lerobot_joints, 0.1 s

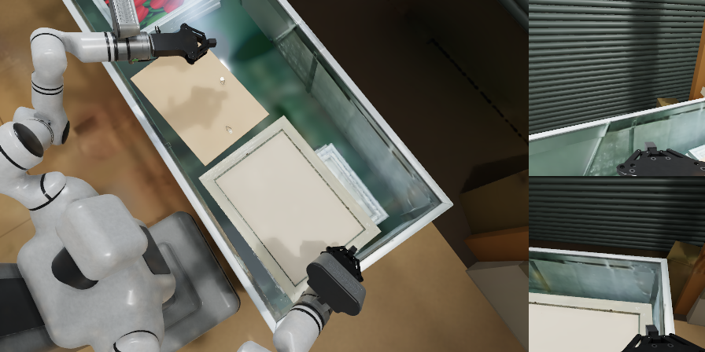R joints 31 84 -66 -132 -126 -108 210, 418 -238 110, 73 17 -66, 22 -98 -1, 0. L joints -4 -102 46 123 111 80 -159, 430 307 119, 89 -28 -36, -30 -95 0, 0. Camera 254 -167 919, 12 19 -97, 83 -55 0
{"right_j1.pos": 31.1, "right_j2.pos": 84.0, "right_j3.pos": -65.8, "right_j4.pos": -131.9, "right_j5.pos": -125.6, "right_j6.pos": -107.8, "right_j7.pos": 210.1, "right_grip.pos": 0, "left_j1.pos": -4.1, "left_j2.pos": -102.4, "left_j3.pos": 46.3, "left_j4.pos": 122.8, "left_j5.pos": 110.8, "left_j6.pos": 79.7, "left_j7.pos": -159.5, "left_grip.pos": 0}

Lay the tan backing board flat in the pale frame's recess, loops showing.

{"right_j1.pos": 36.9, "right_j2.pos": 84.8, "right_j3.pos": -70.5, "right_j4.pos": -133.2, "right_j5.pos": -127.9, "right_j6.pos": -111.7, "right_j7.pos": 215.9, "right_grip.pos": 0, "left_j1.pos": -5.2, "left_j2.pos": -100.7, "left_j3.pos": 47.0, "left_j4.pos": 122.9, "left_j5.pos": 111.5, "left_j6.pos": 81.0, "left_j7.pos": -161.1, "left_grip.pos": 0}
